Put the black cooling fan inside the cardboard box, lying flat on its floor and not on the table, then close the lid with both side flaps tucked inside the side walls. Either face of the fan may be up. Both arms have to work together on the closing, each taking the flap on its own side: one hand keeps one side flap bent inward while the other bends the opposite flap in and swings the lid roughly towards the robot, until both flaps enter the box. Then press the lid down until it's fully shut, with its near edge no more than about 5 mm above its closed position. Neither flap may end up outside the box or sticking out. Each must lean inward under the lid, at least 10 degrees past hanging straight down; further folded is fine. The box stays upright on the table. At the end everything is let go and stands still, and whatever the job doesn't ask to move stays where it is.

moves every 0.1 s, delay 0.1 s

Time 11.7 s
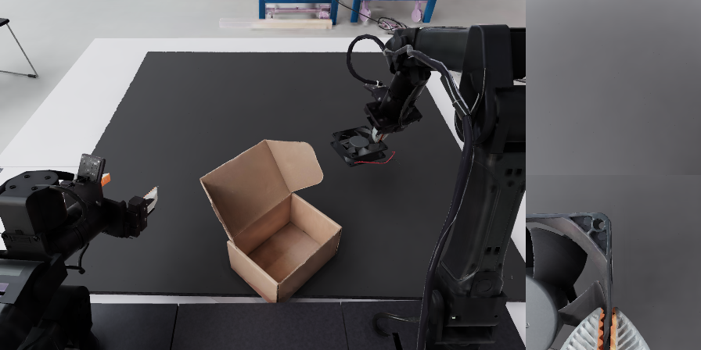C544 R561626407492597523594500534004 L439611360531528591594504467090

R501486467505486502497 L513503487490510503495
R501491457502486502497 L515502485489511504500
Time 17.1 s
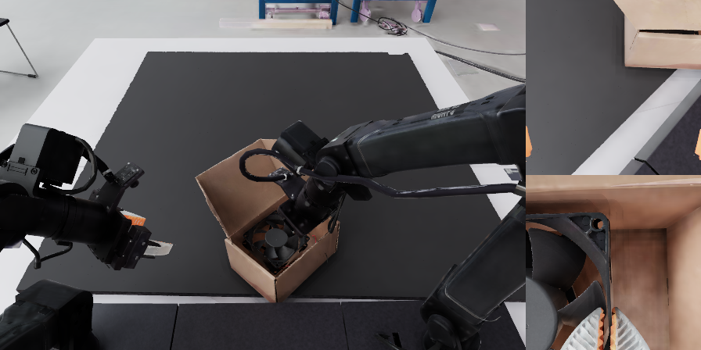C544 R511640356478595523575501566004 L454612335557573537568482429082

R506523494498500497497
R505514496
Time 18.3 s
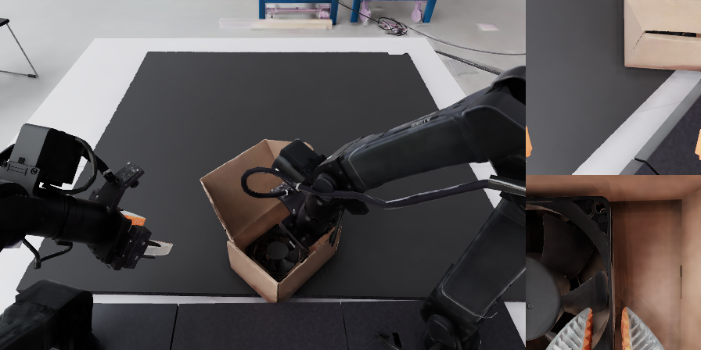C544 R514647354482596520575500566015 L454612335557573537568482429082

R507449495498500498500
R503440499501499501500
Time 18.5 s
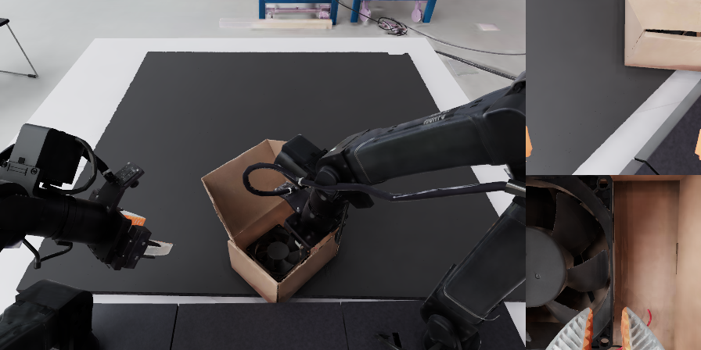C544 R515642352484597518575500566015 L454612335557573537568482429082

R505438499502499502500
R510440498502499502500
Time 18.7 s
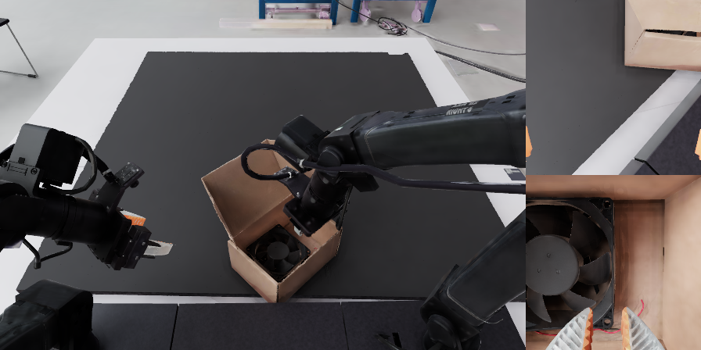C544 R514633353482596520575500566015 L454612335557573537568482429082

R511459497
R509478496
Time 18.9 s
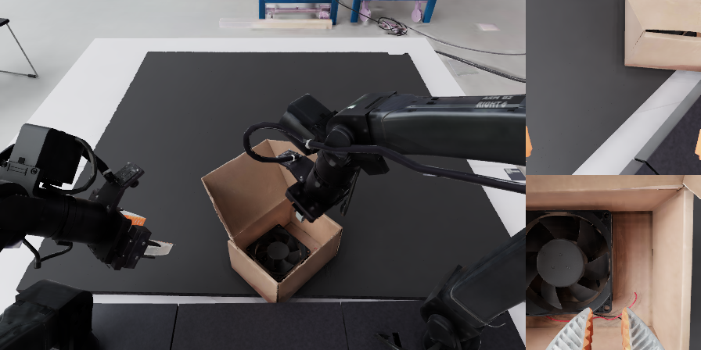C544 R515626354480596522575500566015 L454612335557573537568482429082

R506492494498499498500
R504494496
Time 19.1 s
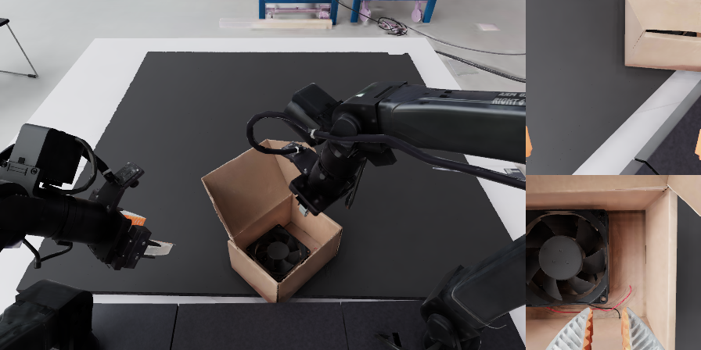C544 R516621354480596522575500566015 L454612335557573537568482429082

R501493499
R500492500
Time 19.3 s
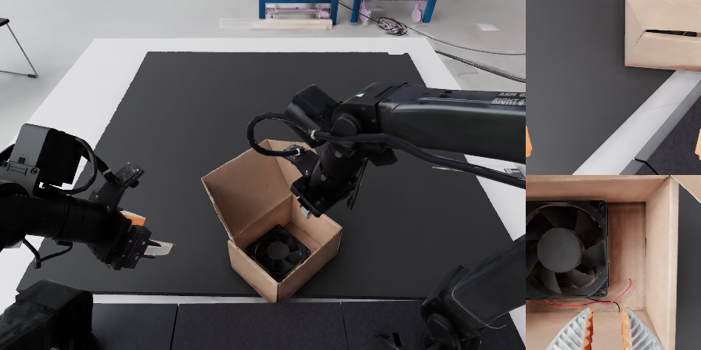C544 R517622352482596520575500566015 L454612335557573537568482429082

R499492501
R499493502
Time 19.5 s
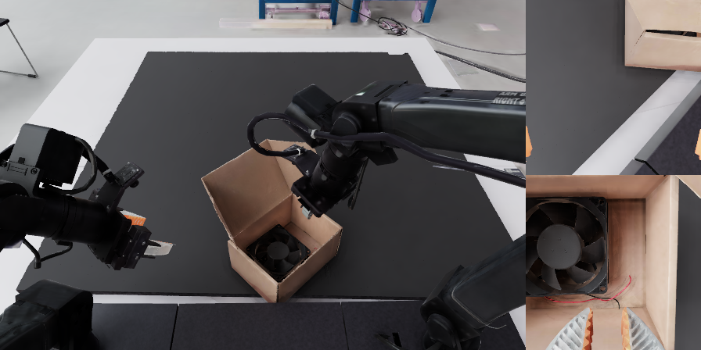C544 R517621352482596520575500566015 L454612335557573537568482429082

R499495501
R499497501
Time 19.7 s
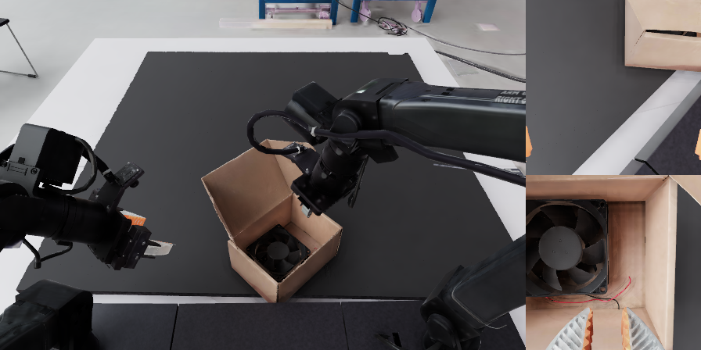C544 R517621352482596520575500566015 L454612335557573537568482429082

R499498501
hold
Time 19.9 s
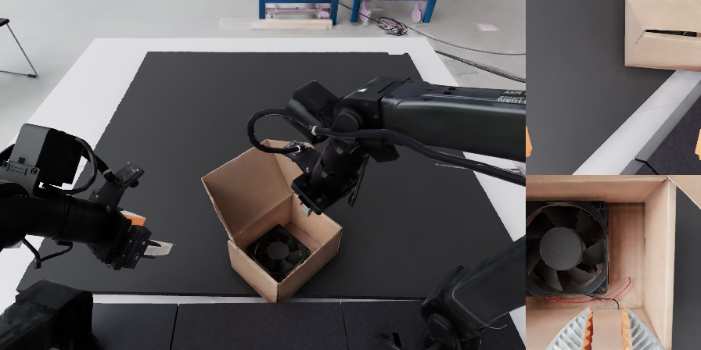C544 R517620352482596521575500566015 L454612335557573537568482429082

hold
R505497498499493505500 L501500502
R511494496498487511500 L502499504
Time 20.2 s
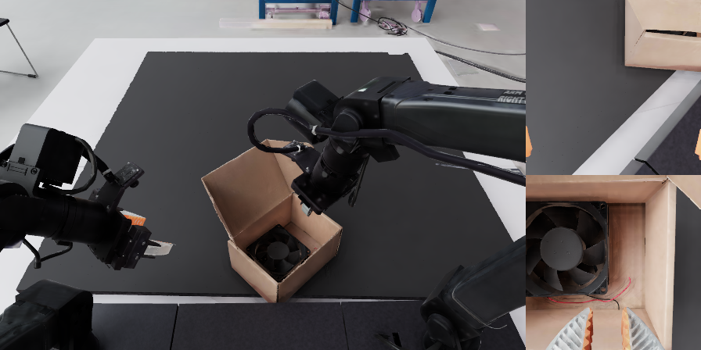C544 R517620353481596520574501567015 L454612335557573537568482429082

R523492500497484516495 L503499506
R530495500495482519495 L504500506
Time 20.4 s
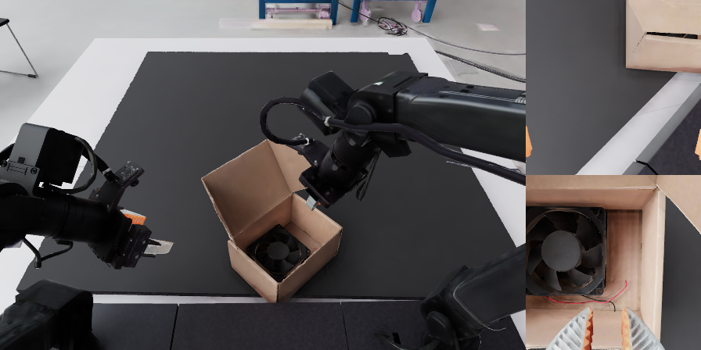C544 R520617354474594521572505569014 L454612335557573538568483429082

R521502497495483514500 L504500505
R514503500495482515500 L504499505
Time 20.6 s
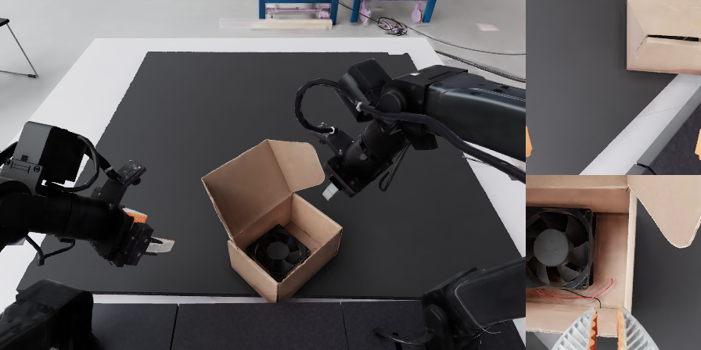C544 R527614358465591520570511571010 L454612336557573537568483429082

R511502505495481517500 L504499506
R511502509494485516500 L504499505
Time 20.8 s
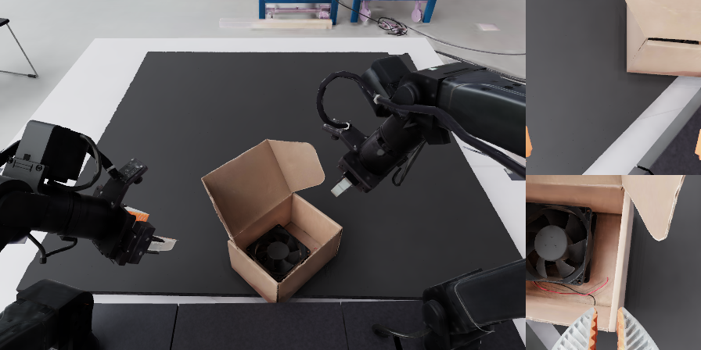C544 R530614358458589516564517575010 L455612337557573537568483429082

R509499518495487517500 L504499506
R504495522496487518500 L505498506501499500500
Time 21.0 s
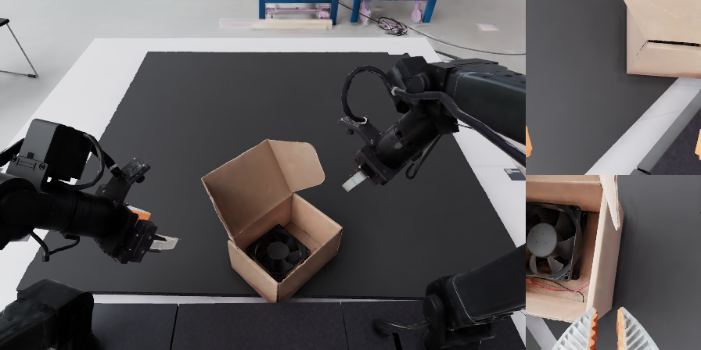C544 R534615362453587514562522575010 L455612337557573537568482429082

R503496522496490517500 L505498506
R499496525495492518490 L505498507
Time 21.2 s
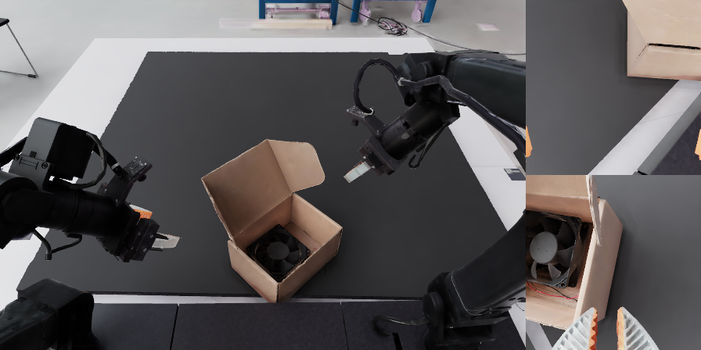C544 R536613368444583510555528578010 L456612338557573537568483429082

R493496526493493519490 L505499509
R490496523493494517500 L505499508
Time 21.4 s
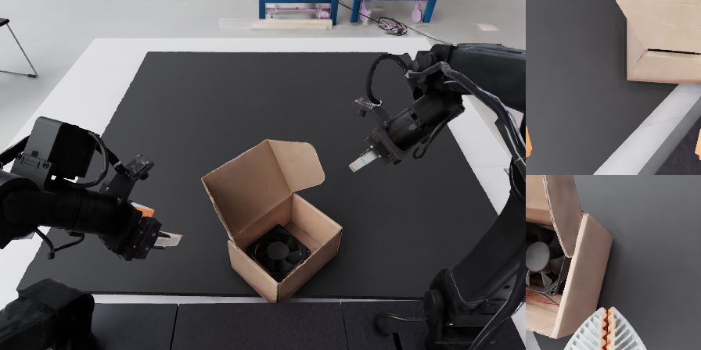C544 R538613372440580509553531579001 L457612338558572538568483429082

R479496520493494518500 L507499509499500500500
R470495515493493519500 L508497510
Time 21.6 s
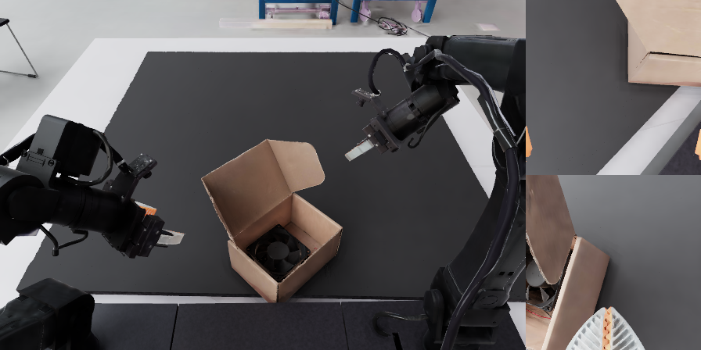C544 R536612379433574505547537580000 L457612339557573538568483429082

R461497511493492519500 L509497510500501500500
R456501506493491517500 L509497510
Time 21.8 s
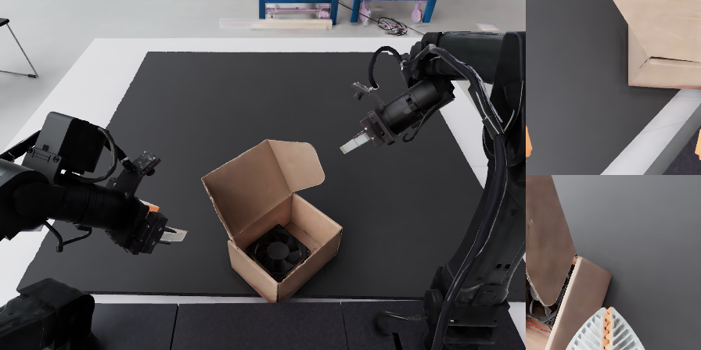C544 R533611383428569503542541581000 L458612341557573537568482429082

R457502493493494513500 L508496511
R461501487495499509500 L508496511502500499500
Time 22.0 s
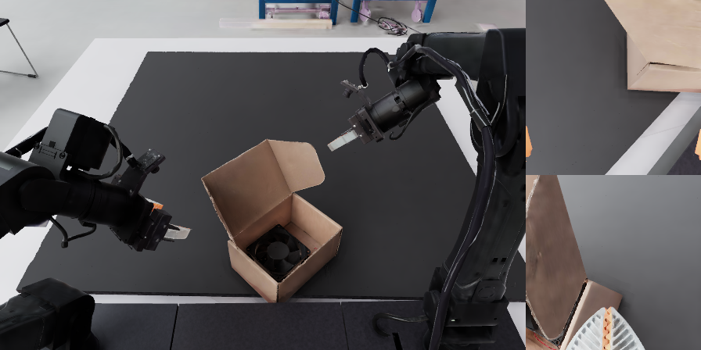C544 R529611384424565499537544582000 L459612342557573536568482428082

R464501479495502506500 L515495519502499499500
R466502472494502505500 L523494525503498498500
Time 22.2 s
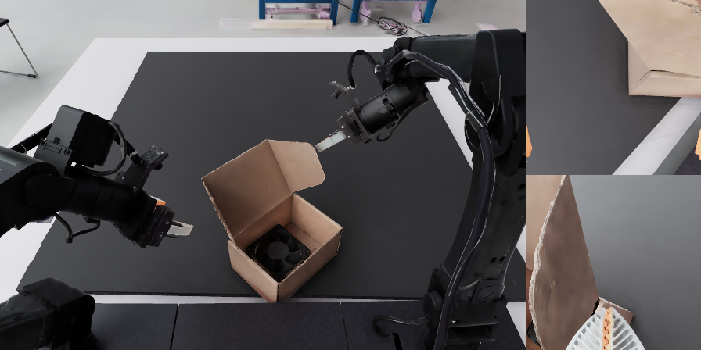C544 R523611384422562496532546583000 L460612343558573536568483428082

R468499474496502504500 L527494529502498499500
R471500476496502504500 L528495530502498499500
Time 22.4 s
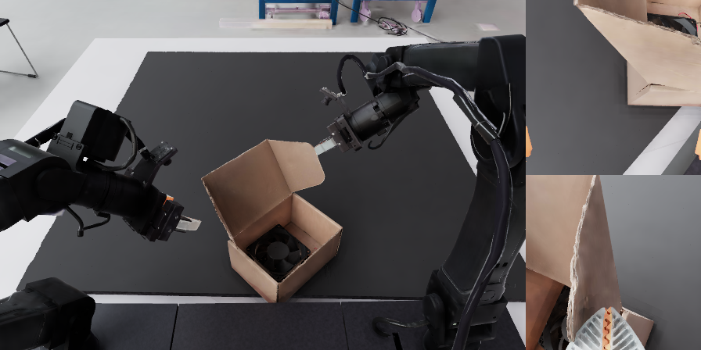C544 R517611378421561496532547583000 L464612346558573536567482428082

R476503479495502503500 L526494528502498498495
R479504481495501502500 L525495525502498498495
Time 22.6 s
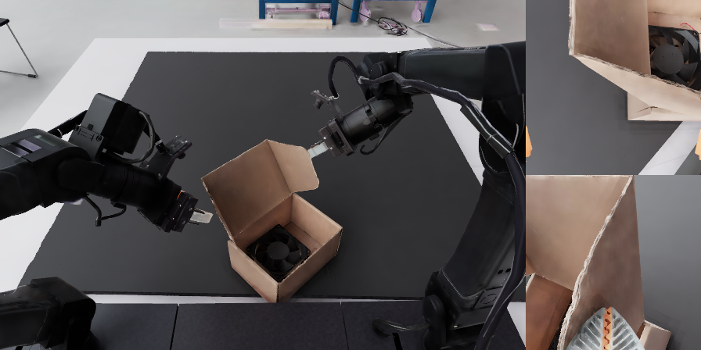C544 R513610375420560496531547583000 L468613350557574535567482428080

R484505485495501502500 L522495520502498498490
R487506486496500501500 L521495518502499499492
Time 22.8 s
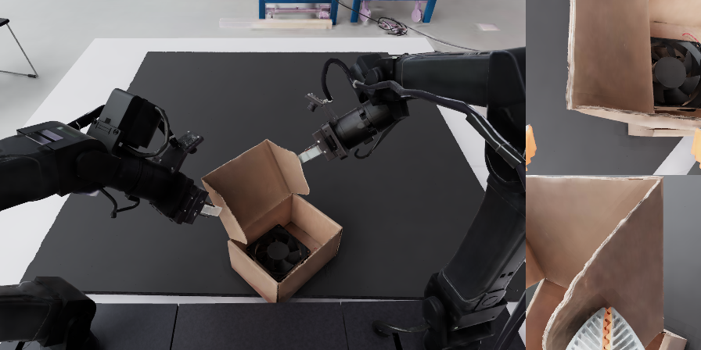C544 R510610372420560495531548582000 L472613354557575534567482428075

R490506488496500501500 L516498514501499500487
R491506488496500500500 L513500510501498500490
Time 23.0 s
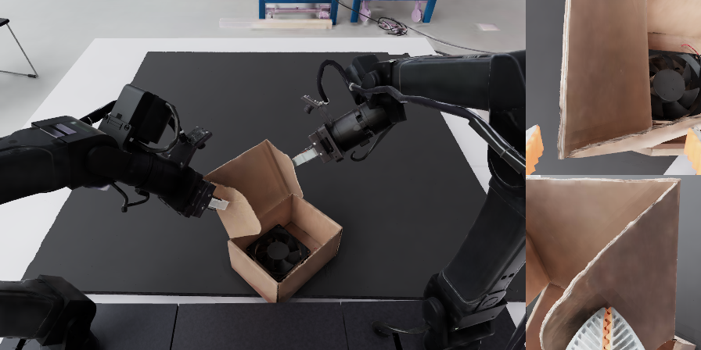C544 R508610371420559495530548582000 L475613356557574535567482428068

R495507486496500500500 L509500505503496503486
R498509484496500500500 L508498502506495506491
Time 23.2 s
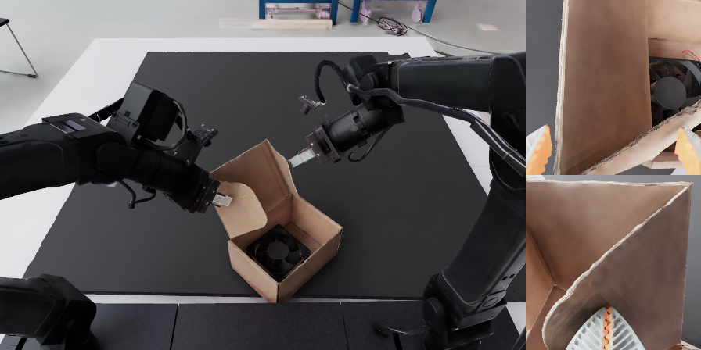C544 R507610370419559495530549582000 L477613357557574535567482428059

R502510482497500500500 L510497499509495508490
R504511480497500500500 L510496498511494510494
